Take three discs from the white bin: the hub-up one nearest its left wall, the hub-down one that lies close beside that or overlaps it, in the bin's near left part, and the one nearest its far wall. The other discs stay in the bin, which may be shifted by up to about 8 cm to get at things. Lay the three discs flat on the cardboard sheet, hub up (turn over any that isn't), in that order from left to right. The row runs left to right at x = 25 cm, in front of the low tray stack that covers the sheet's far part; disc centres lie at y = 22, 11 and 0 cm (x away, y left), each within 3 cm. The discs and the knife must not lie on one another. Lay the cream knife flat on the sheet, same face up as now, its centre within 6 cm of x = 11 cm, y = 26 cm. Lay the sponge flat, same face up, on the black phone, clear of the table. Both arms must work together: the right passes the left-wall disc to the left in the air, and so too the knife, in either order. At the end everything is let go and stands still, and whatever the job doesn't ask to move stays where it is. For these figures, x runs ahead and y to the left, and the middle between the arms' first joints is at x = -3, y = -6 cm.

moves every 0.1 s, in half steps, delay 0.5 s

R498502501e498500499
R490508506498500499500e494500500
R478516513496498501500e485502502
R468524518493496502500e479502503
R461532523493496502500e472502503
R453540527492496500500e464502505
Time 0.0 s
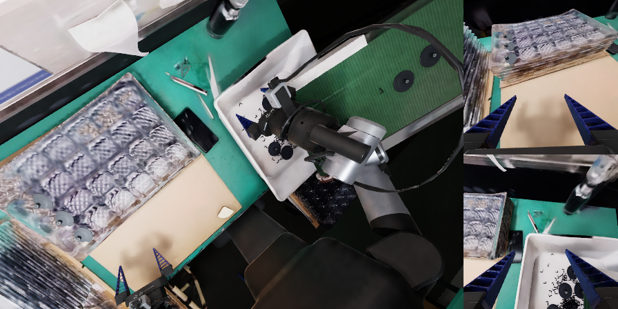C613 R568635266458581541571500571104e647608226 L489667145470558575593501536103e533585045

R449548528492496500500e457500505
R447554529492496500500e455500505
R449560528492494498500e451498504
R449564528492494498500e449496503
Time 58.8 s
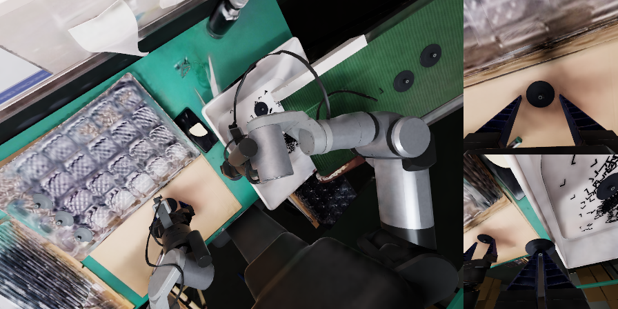C613 R568654211512595470597495522010e620574242 L515687176490597522592500539081e487601109

R476498496506506502490e483492485
hold
hold
hold
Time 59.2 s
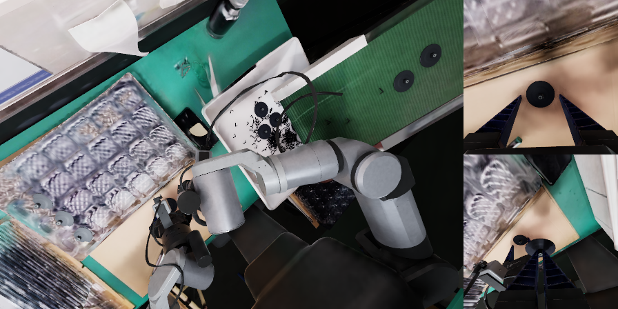C613 R534653196508597478599490491010e591568229 L515687176490597522592500539081e487601109

hold
L502496501501492496500e502502494
L506488502505474489500e508510479
L506476502509450482500e515518460
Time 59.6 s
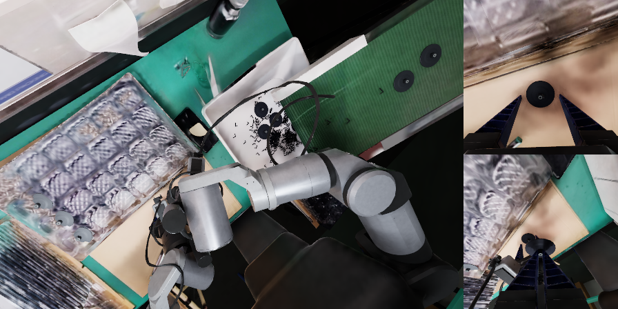C613 R529653195506598481598491485010e586566225 L515687176490597522592500539081e488601109

L499468498512430478500e523524444
L488462493514420477500e528524433
L473460485514418477500e532518428
L461462477511424482500e530512434
L463470476507440488500e527508447
L476482483505462491500e518504465
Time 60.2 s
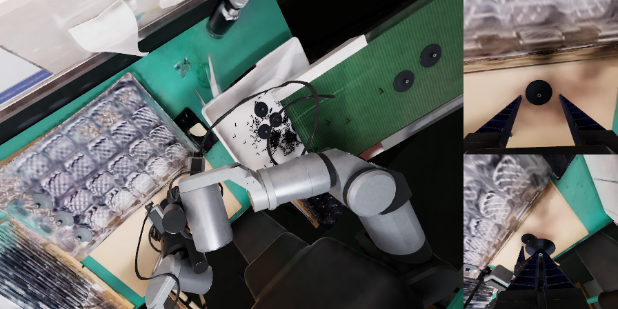C613 R529653195506598481598491485010e586566225 L515683176493597525578490561081e490603103

L492494492503484497500e508500486
hold
hold
hold
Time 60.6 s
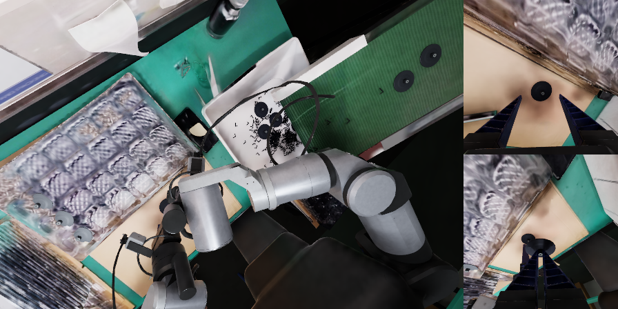C613 R529653195506598481598491485010e586566225 L509676172491595529531475592081e495607091

hold
L503498503501498498500e499500502
L510494509502490492500e507508504
L522486520506480487500e517520507
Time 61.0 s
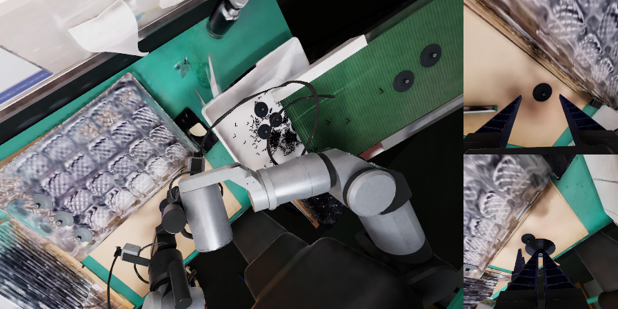C613 R529653195506598481598491485010e586566225 L507674171490595530520473594081e497607087

L530480529509468482500e527532509
L536474535513458476500e535538509
L538470537514452473500e542542513
L538464537513446468500e549544517
L538462535512442464500e555546519
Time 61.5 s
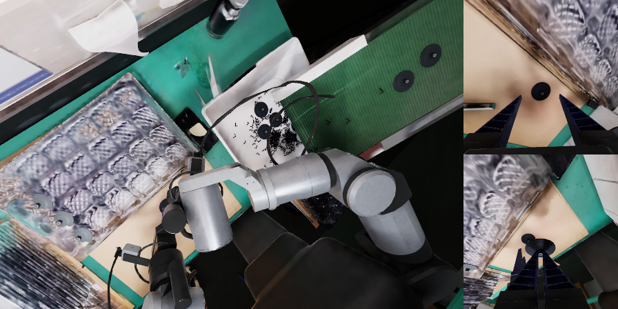C613 R529653195506598481598491485010e586566225 L508673172491595530514471595081e498608088

L535460532510438461500e560544522
L530460527507436458500e562542523
L527460524507438458500e564536523
L522464518505440458500e565532521
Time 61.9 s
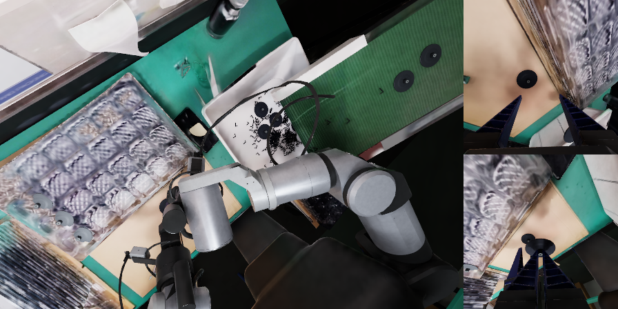C613 R529653195506598481598491485010e586566225 L516668179498593536477464590081e506616090

L518468511503442459500e563526521
L514472508502446461500e557522519
L513478506501454465500e551516518
L508482502499464473500e543512516
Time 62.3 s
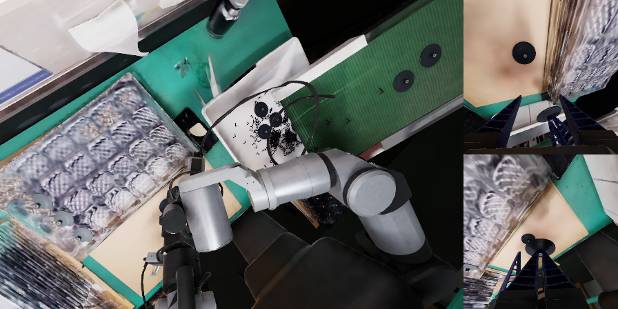C613 R529653195506598481598491485010e586566225 L523660185506590543430473566081e518625094

L506488500499474479500e532508513
L504492499501484488500e519504505
L502498499500494494500e508502502
hold
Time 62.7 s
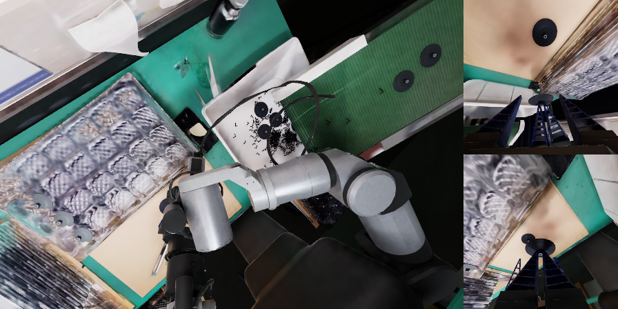C613 R529653195506598481598491485010e586566225 L527654187513586549405496531081e530630098

hold
hold
hold
hold
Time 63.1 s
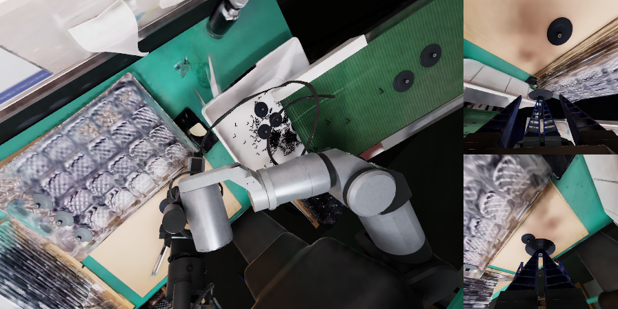C613 R529653195506598481598491485010e586566225 L528652187515585551402508516081e535631100

hold
L502506515e494500507
L507520545e483500518
L509524552e478498519
L506516524e487498509
L501506504
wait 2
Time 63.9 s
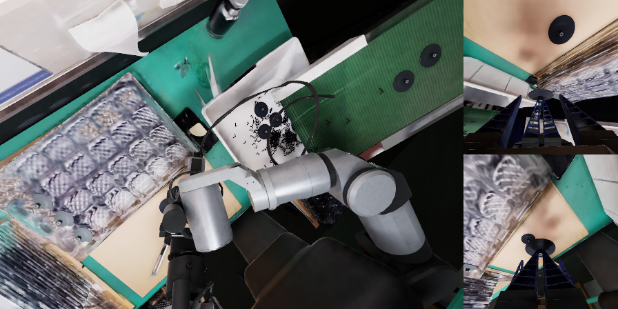C613 R529653195506598481598491485010e586566225 L528653190516584551402510515081e535631102

hold
L498500499499500502460
L498500499499500502460
L500500500500500500460
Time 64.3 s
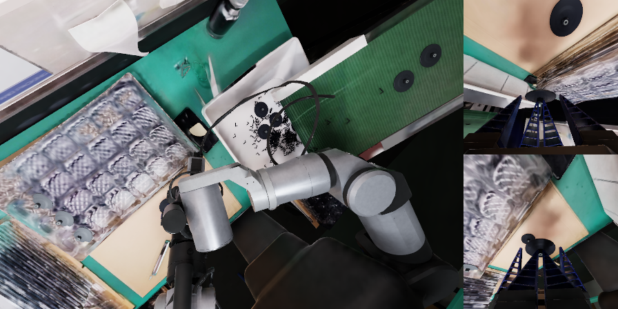C613 R529653195506598481598491485010e586566225 L529655195516584551402510515081e533631104

L500500500500500500460
L500500500500500500460
L500500500500500500460
hold
hold
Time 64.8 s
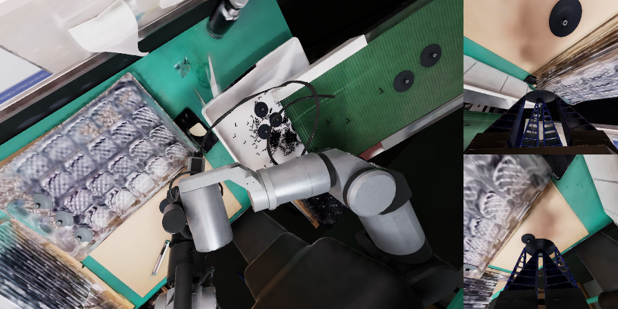C613 R529653195506598481598491485010e586566225 L529655195516585551402510515063e532631104

hold
hold
R500500500500500500520
R500500500500500500520
R500500500500500500516
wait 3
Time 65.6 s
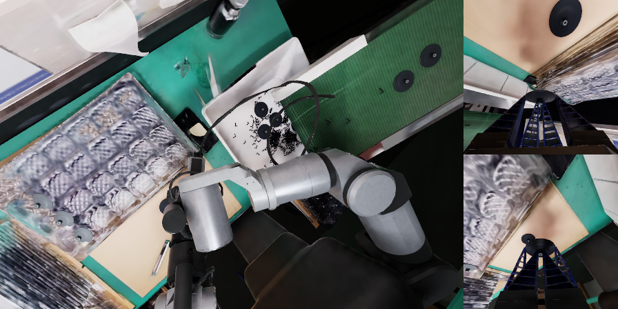C613 R529653195506598481598491485012e586566225 L529655195516585551402510515063e532631104

hold
hold
hold
hold
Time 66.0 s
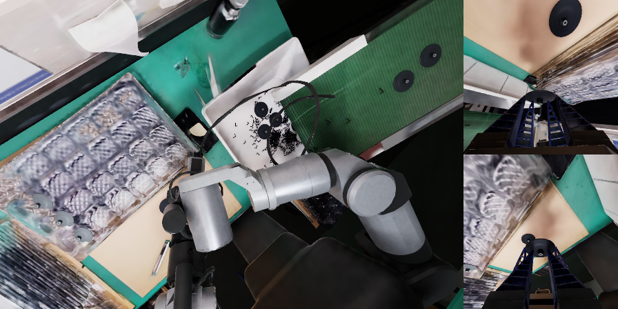C613 R529653195506598481598491485029e586566225 L529655195516585551402510515063e532631103

hold
L491510494e501498490
L469540477498502501490e496496468
L439576449493502502490e493490440
L412602420491500504490e493482419
L392612394490496506490e495474410
L382608375490492508490e495466410
L388590371491492510490e497464418
L406564386493492511490e499466435
L440538422494492507490e501478459
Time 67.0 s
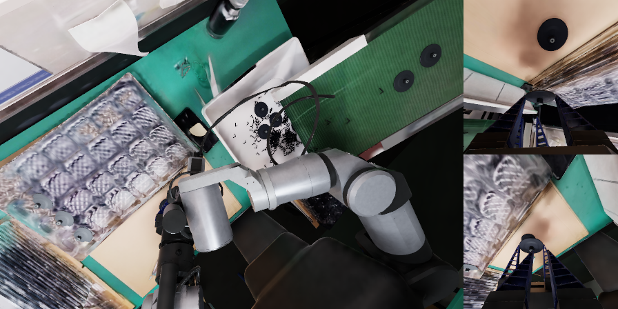C613 R529653195506598481598491485029e586566225 L521665189516586549402508517063e531629095

L476516467e500490484
L496502493
hold
hold
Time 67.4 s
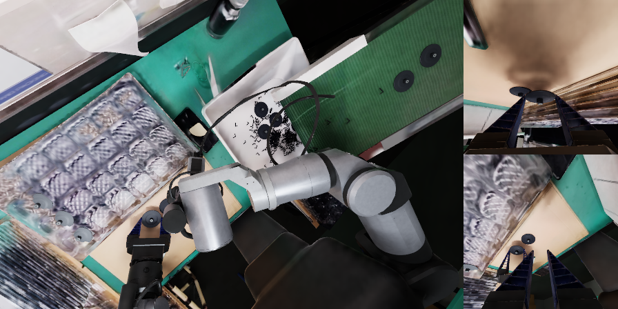C613 R529653195506598481598491485029e586566225 L498684166508589545401502514063e530624079

hold
hold
L500500500502502501520
L500500500502502501520
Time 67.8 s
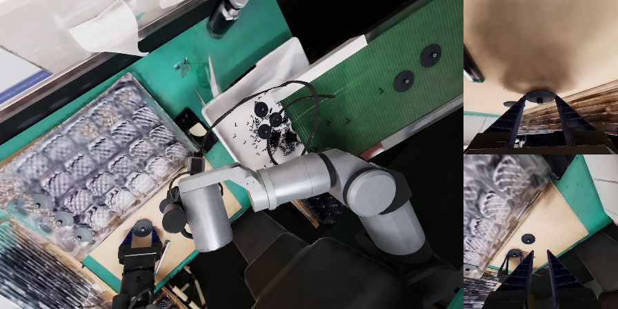C613 R529653195506598481598491485029e586566225 L493688159505590544401501511063e530621075

L498500499500500500517
hold
hold
hold
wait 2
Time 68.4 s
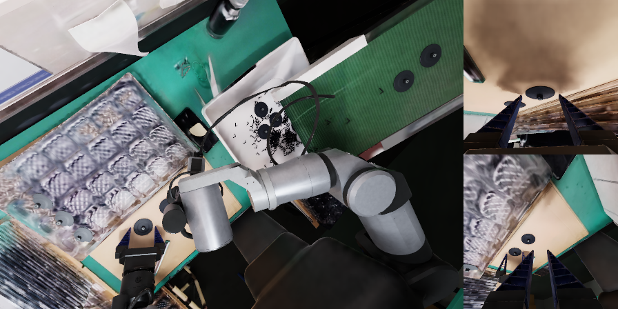C613 R529653195506598481598491485029e586566225 L493688159506589544401500512080e530621075

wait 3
L496484499e499498498
L491440495501498498500e492492492
L490392491504498499500e485486486
L494372484e482482481
L502386476499502504500e484482481
L505426481497502505500e487488488
L502468492e495494495
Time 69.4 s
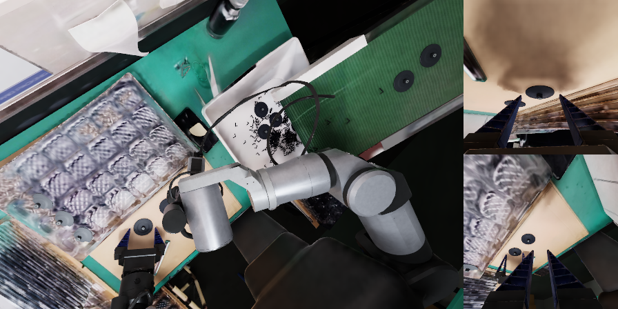C613 R529653195506598481598491485029e586566225 L493687158506590544401501512081e530621075

L502494499
hold
hold
hold
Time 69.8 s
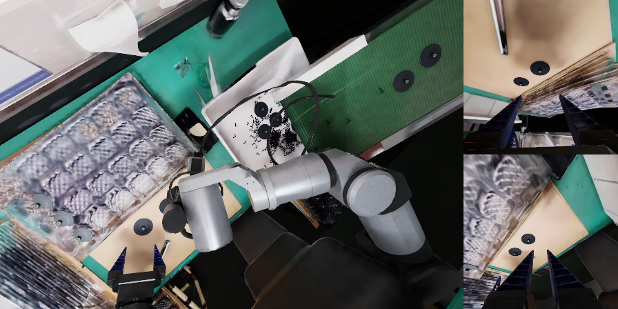C613 R529653195506598481598491485029e586566225 L492664155506589544401502511081e527618071

R505502505e503500503
R517502523500492500500e515500514
R534504551501482502500e532502529
R552506570501476504500e549502542
R568506580499472504500e564502548
R580508588499468504500e572502548
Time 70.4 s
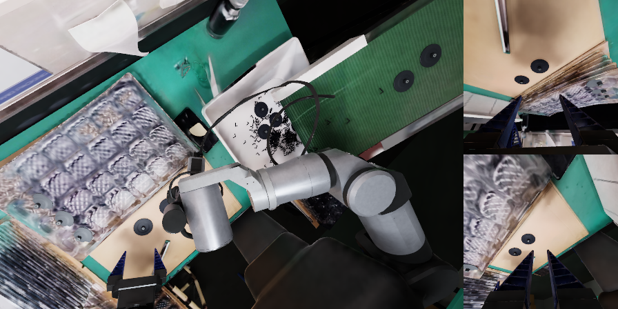C613 R529653195507598481599491486029e586566225 L492660154505590544401500511081e526617071

R590508588499464504500e581502546
R600508585499464502500e584500541
R600506574499466502500e584500535
R595506565500470500500e578498527
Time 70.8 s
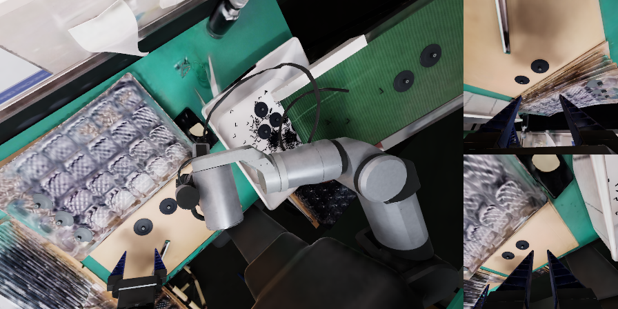C613 R537653206507598483600493501029e593566231 L493660154505590544401500511081e526617071

R584504551500474500500e565498519
R565502536500480500500e553498512
R540502519500488500500e531498506
R515502506e512500503
